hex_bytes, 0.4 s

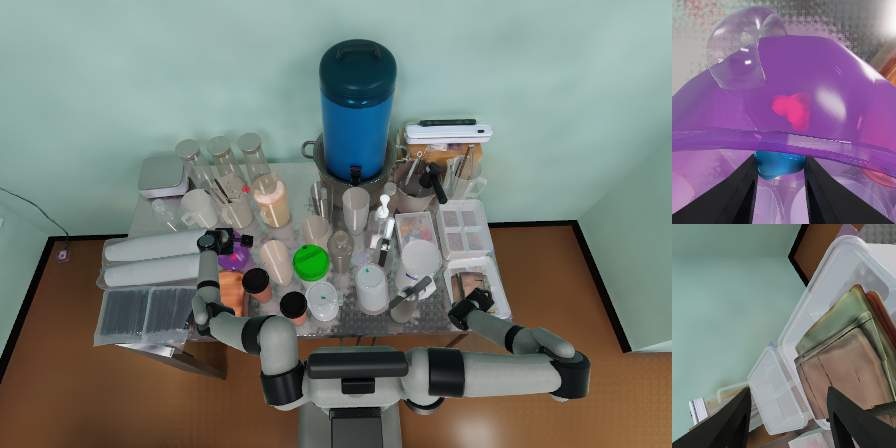R 446 1144 367, 64 56 53, -40 83 -38, 47. L -437 1272 607, -5 99 10, 0 10 -99, 29. Camera 1353, -2 87 49, 100 2 0

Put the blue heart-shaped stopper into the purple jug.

80080080080080080078E7FC800876800800800BA2
